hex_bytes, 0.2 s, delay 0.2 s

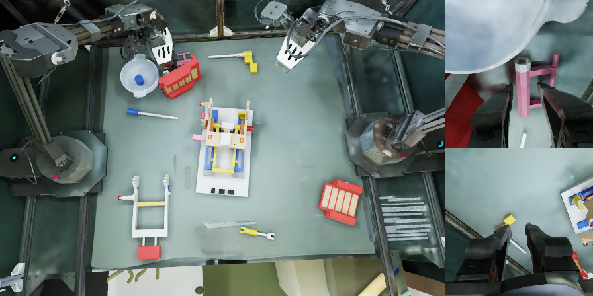R 165 688 429, -21 97 13, -57 -1 -82, 16. L -169 845 524, 12 99 -5, -21 8 97, 29. Camera 861, -1 97 26, 100 1 0

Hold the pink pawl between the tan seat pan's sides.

800800800800800800BEB8047F77FC7EE7FA7DEFFF
